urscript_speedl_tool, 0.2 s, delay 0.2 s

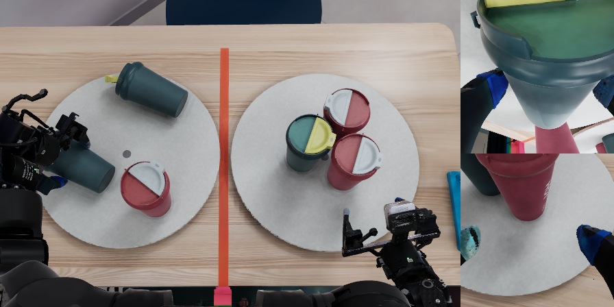R 247 848 199, -18 50 85, 98 1 20, 90. L -317 895 301, 21 97 9, 49 -18 85, 75. Camera 964, -1 94 34, 100 1 0

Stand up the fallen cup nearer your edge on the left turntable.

speedl(in_tool([0.000, 0.000, 0.000, 0.00, 0.00, 0.00]), a=5) # right
rq_move(0) # right
speedl(in_tool([0.009, 0.032, -0.045, -0.27, 0.35, 0.53]), a=5) # left
rq_move(92) # left
